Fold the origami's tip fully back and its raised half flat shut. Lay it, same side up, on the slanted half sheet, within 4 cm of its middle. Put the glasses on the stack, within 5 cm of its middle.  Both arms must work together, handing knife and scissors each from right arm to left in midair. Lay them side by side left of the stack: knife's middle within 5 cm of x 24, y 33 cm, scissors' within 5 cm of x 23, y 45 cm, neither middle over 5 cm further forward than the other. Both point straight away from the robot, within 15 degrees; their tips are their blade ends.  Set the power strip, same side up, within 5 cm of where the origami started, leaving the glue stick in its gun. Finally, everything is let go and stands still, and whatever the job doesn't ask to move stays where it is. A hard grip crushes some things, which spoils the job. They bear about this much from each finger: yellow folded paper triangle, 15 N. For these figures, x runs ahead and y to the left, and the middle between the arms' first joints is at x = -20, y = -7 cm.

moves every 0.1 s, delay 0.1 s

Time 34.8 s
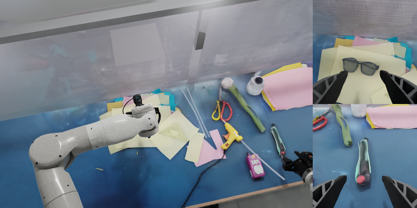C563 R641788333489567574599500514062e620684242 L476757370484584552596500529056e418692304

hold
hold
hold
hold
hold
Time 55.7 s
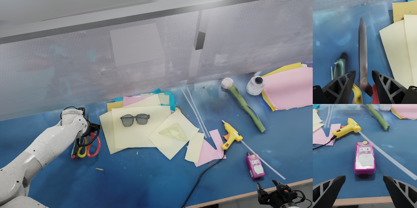C563 R610786300487567573599500517066e614663248 L405787358499597526600501502029e387696274

Re502501490 L434506487495501500490e492506484
Re502501488 L435507487495501500490
L438510489495501500490
L441513489495501500490
L453521492497501500490
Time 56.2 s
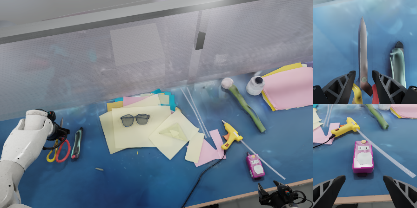C563 R610786300487567573599500517066e614663246 L377790353501598518600499498029e385698270

L462527496
L479526497
Re502502490 L489521497
Re502502490 L497511499
L499504498
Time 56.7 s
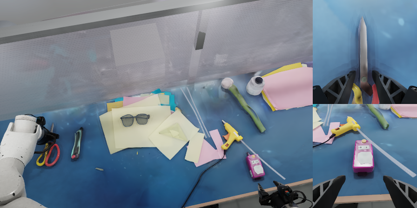C563 R610786300487567573599500517066e614663244 L366801352501598518600500498029e388701275

hold
hold
hold
hold
hold
hold
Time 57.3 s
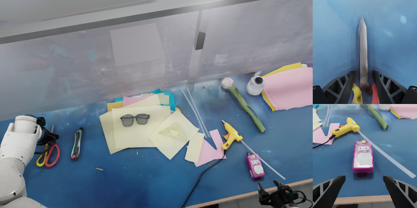C563 R610786300487567573599500517066e615664243 L366801352501598518600500498029e388701275

hold
R499505505 L500501500499500500519
R498510511 L500501500499500500519
R496516520 L499500500500500500515
R495520526501499500500
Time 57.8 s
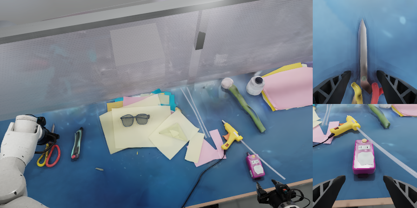C563 R609790304487567573599500517066e616668243 L367801352501598517600500498046e388700275

R495518524 L500493498
R498514520 L501486498
R499511516 L500474497
R500509514 L501466496
R501504509 L501470499e494484489
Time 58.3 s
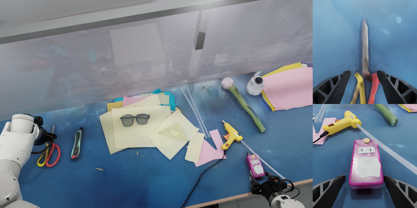C563 R607798312486567573598501518066e619678242 L366792350500599516600500499046e385697271

R501500504 L503478500e497487494
R502499502 L501489499
R501499502 L500497500
hold
hold
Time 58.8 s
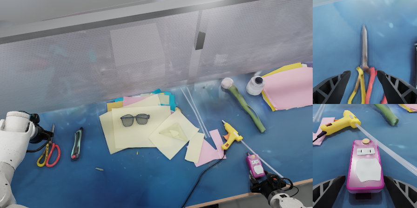C563 R607798313486567573598500518066e620680241 L366786350501599517600500498046e384694268

hold
hold
hold
R501500500500500500460
R500500500500500500460
R500500500500500500460
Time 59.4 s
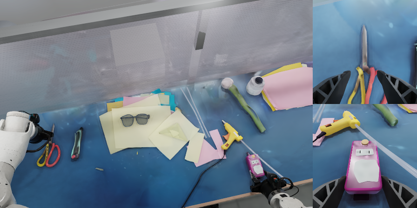C563 R607798314487567573598500518053e620680241 L366786350501599517600500498046e384694268

R500500500500500500460
R500500500500500500460
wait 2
R493500494
R486499487
R478494482
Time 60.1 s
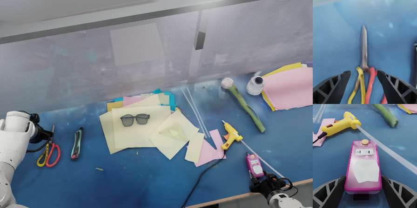C563 R603797311487566574598500518053e619676242 L366786350501599517600500498046e384694268

R476490481
R470473488499498501490
R466459494499496501490
R450470499500488500490
R434489498500481500490
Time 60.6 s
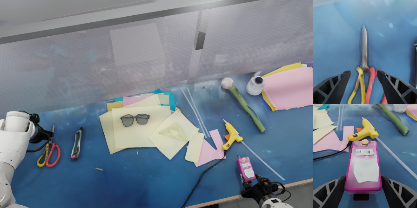C563 R584785307478567571595499530053e617670243 L366786350501599517600500498046e384694268

R427497497500478501490
R427500497500477501490
R428501498500478501490
R428500499501478502490
R427499499501477502490
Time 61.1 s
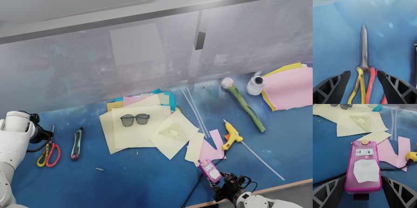C563 R550786305453568557577500564053e618682243 L366786350501599517600500498046e384694268

R428499499500477501490
R428498500501478502490
R428497502502479502490
R431499502501480502490e470597494
R431499502501480502490e461584511
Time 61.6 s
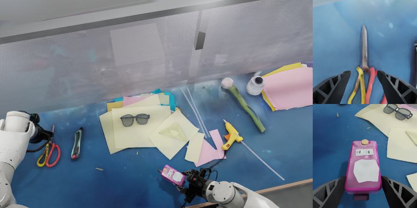C563 R512787303433568531542500591053e615717239 L366786350501599517600500498046e384694268

R445512504501487502490
R457523502500492501490
R477528499499496500490
R489523499
R497514499
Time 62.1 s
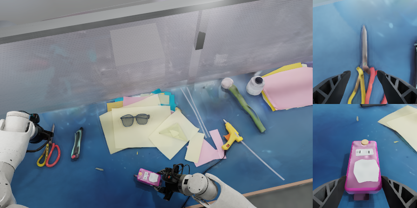C563 R494797304429567522530500596053e602741244 L366786350501599517600500498046e384694268

R498504498
R500500499500500500518
R500500499500500500518
R499500499500500500514
hold
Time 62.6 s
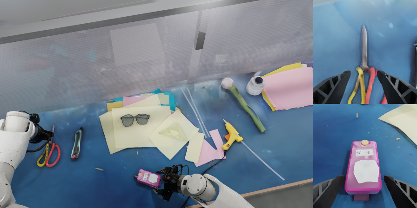C563 R493798304429567522530500595070e601741244 L366786350501599517600500498046e384694268

hold
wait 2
R501493499
R502486499
R505475500
R506467500
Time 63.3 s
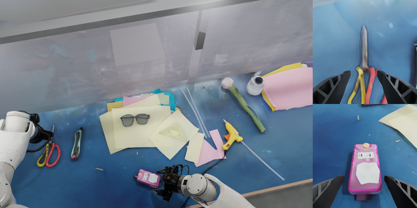C563 R495791303429567522530501595070e603740244 L366786350501599517600500498046e384694268

R504471500e504495497
R503478501e502498498
R502489501
R501496501
hold
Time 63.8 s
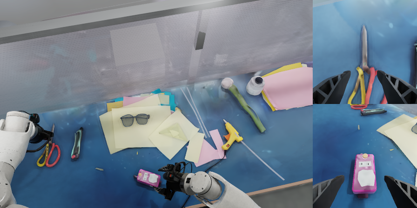C563 R495783303429567522530500596070e604738243 L366786350501599517600500498046e384694268

hold
hold
hold
hold
hold
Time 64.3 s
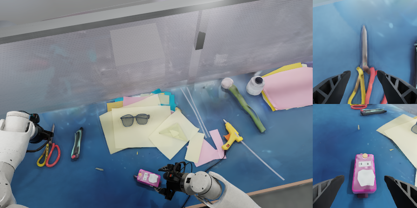C563 R496783303429567522530500595070e604738243 L366786350501599517600500498046e384694268

hold
hold
hold
hold
hold
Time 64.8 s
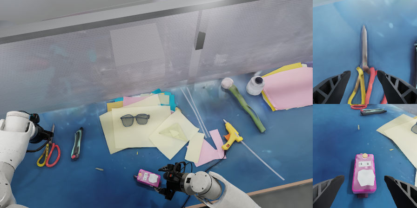C563 R496783303429567522530500595070e604738243 L366786350501599517600500498046e384694268

hold
hold
hold
hold
hold
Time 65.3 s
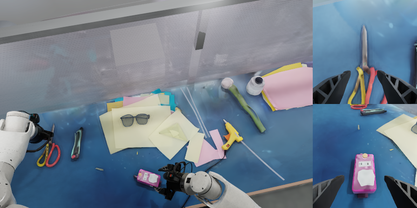C563 R496783303429567522530500595070e604738243 L366786350501599517600500498046e384694268

done
